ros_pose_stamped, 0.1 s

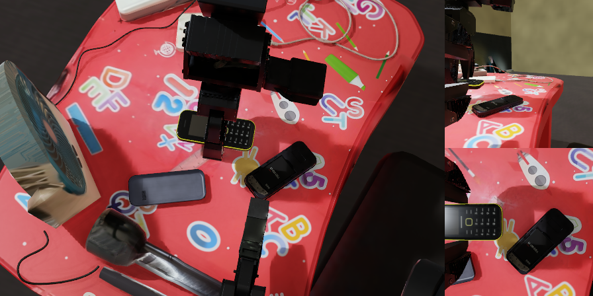R 354 -39 50, 3 2 -100, -38 93 0, 50. L 232 59 97, 34 -92 -18, -6 17 -98, 32. Camera 126 324 985, 20 -33 -92, -85 -52 0
right_pose: {position: {x: 0.3539, y: -0.0387, z: 0.0502}, orientation: {x: -0.193, y: 0.981, z: 0.005, w: 0.017}}
right_gripper: {position: 0.0504}
left_pose: {position: {x: 0.2319, y: 0.0594, z: 0.0974}, orientation: {x: -0.132, y: 0.756, z: -0.632, w: 0.112}}
left_gripper: {position: 0.0319}

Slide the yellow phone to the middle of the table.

right_pose: {position: {x: 0.3666, y: -0.0387, z: 0.0451}, orientation: {x: -0.107, y: 0.994, z: 0.000, w: 0.012}}
right_gripper: {position: 0.0392}
left_pose: {position: {x: 0.2319, y: 0.0593, z: 0.0976}, orientation: {x: -0.132, y: 0.755, z: -0.632, w: 0.113}}
left_gripper: {position: 0.0323}
